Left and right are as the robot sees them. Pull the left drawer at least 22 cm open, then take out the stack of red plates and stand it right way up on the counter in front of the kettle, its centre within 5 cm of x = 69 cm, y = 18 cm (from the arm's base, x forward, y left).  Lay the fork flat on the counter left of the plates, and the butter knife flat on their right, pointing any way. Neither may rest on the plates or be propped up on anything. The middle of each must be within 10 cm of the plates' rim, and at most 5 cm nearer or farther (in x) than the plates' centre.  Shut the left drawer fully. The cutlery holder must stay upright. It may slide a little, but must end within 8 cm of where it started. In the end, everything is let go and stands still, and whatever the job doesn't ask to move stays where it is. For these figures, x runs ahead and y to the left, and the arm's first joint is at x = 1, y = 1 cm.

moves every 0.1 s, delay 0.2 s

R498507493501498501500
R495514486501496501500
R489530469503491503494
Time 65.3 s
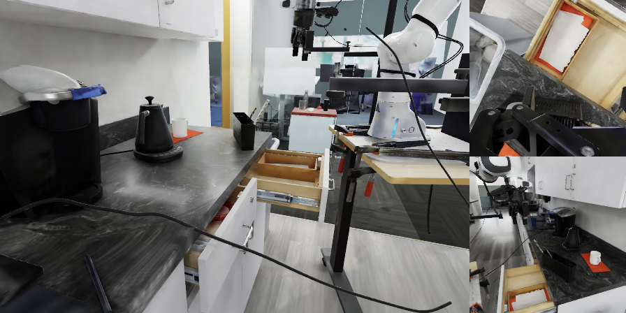C520 R557502527501598518521518404087e673412516

R485543455504488505494
R482554446505486506491
R482558442506485506500
R481559443507485506492
R480559443506485507500
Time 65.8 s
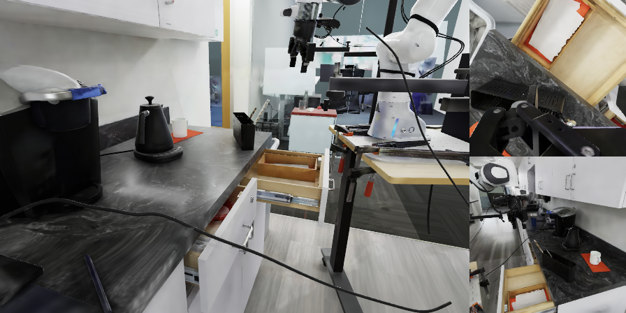C520 R552514513493598521533522408079e668410515

R478559443506485507492
R478559442505485506500
R477560441505484506492
R476560440504485505500
R472560439503485505492
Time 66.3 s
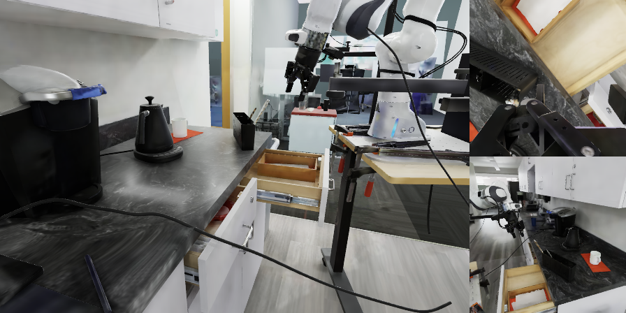C520 R547535491480594527549533420068e650409511

R470561437502485505500
R468562436501485506493
R468564435500486506500
R469566435500486506491
R469567437501486506495
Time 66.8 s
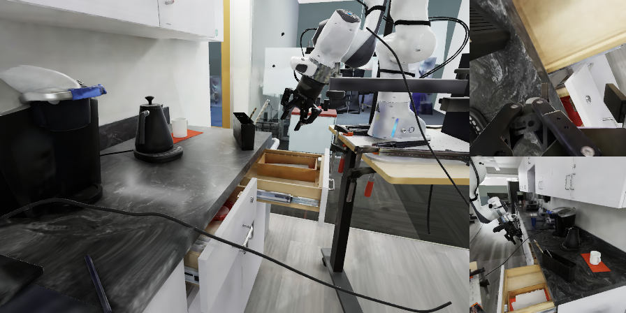C520 R540555470465590527563544436058e622414507

R467567440502486507491
R466567442502486508500
R465568443501486509492
R465568444501485509500
R465569445501485509492
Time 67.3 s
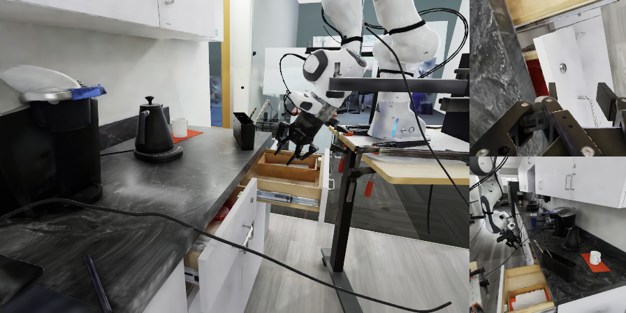C520 R532577447453586519571549451045e597431498

R464569445501485510500
R464568445500485510492
R465568446500485510500
R467561458500487509500
R469554470500489509500
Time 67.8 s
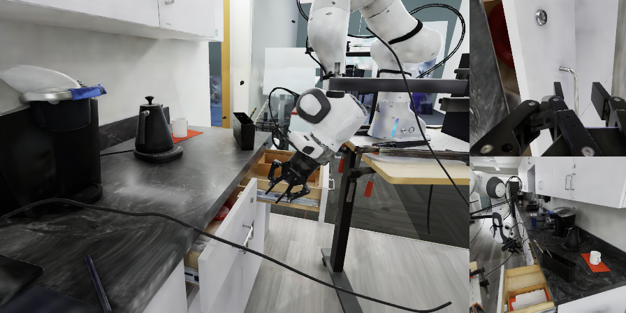C520 R523601428442581508575557467033e583454486

R474539482499493507500
R478527489499495506500
R484514493499498504500
R489505495499499503500
R494501496
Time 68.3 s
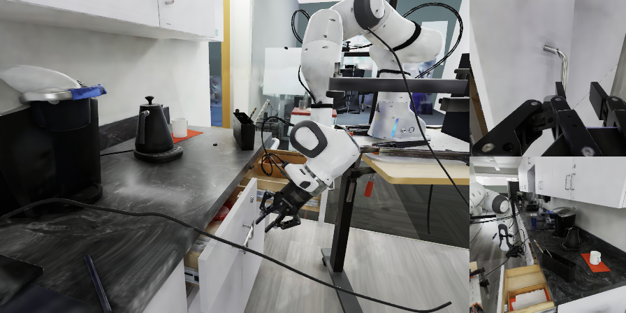C520 R515617419436576501574563477032e579472479

R496499497
R497499498
R497500499
hold
hold
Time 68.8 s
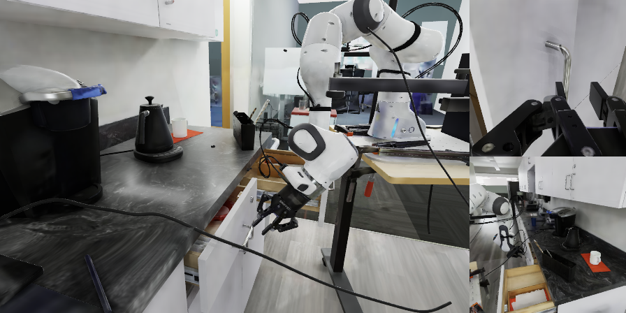C520 R513618418434576501573564477032e579474479

hold
hold
hold
hold
hold
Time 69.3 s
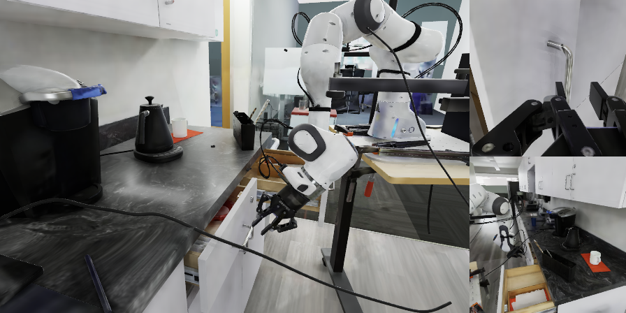C520 R513618418434575500573565476032e579475478

R498503500
R495505500
R488512501
R482517501
R481520500
R481521499
R485518498
R489514498501498498500
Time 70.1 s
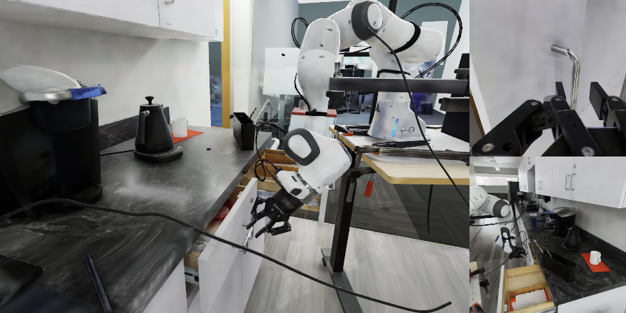C520 R508622419433574501572565475032e579479478

R493509498501497498500
R496505498501497498500
R498502499501497498500
R499501500501498498500
R499500500501498498468
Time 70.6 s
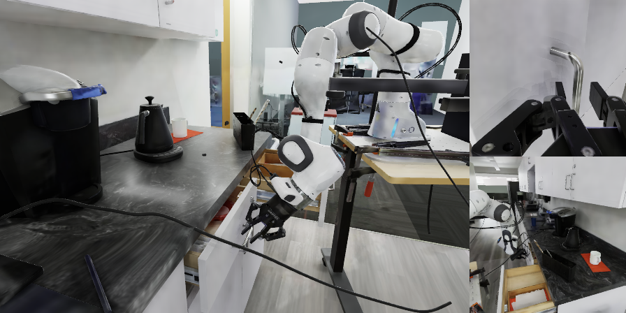C520 R505626418433574500571565474032e578485478

R500500501501498498468
R500500501501499499471
R501500501500500499481
R501499500500501500490
R501499500500501500490
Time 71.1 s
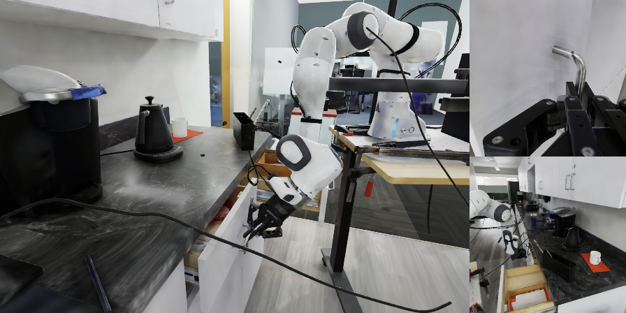C520 R505626418434575499573565477010e578485478

R505499499500501500490
R509499497
R522499493
R535499489
R552499483
R567499478
R578499474
R583499472
R584499472
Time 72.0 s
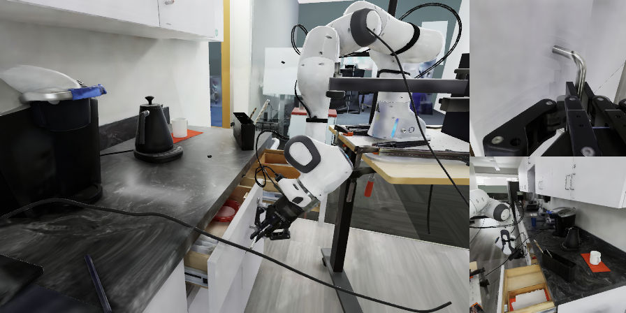C520 R512626416433574501572565477010e579483476

R582499472
R579499473
R576499474
R567499477
R560499480
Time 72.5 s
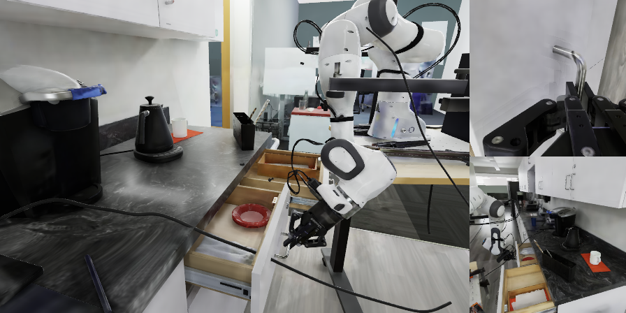C520 R536626408433574501572565478010e584478469

R546499484
R535499488
R524499492
R516499495
R513499496
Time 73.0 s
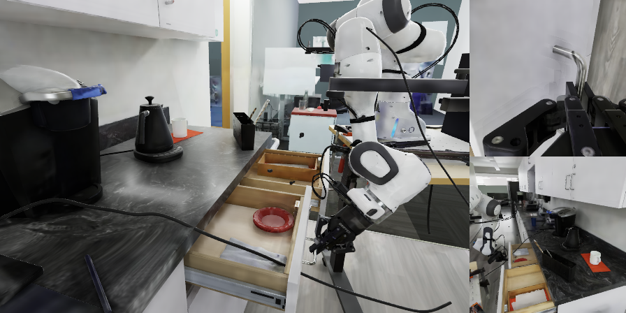C520 R551626403433575501573565478010e589477464

R512499496
R512499496
R512499496
R512499496
R512499496
R506500498498501500520
R500500500498501500520
R500500500498501500520
R499499501498501500511
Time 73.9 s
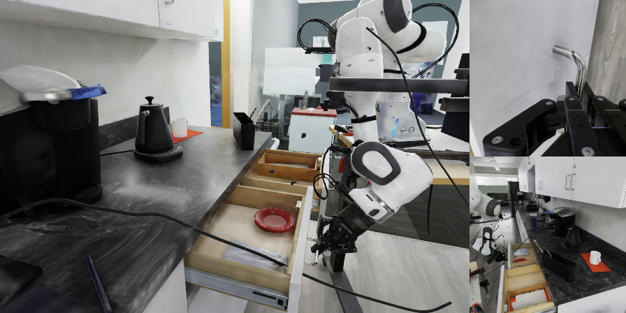C520 R552626403434575500573565478014e589477464

R503494502
R508489502
R514473506497504502500
R521457511496507503500
R518435525491514507500
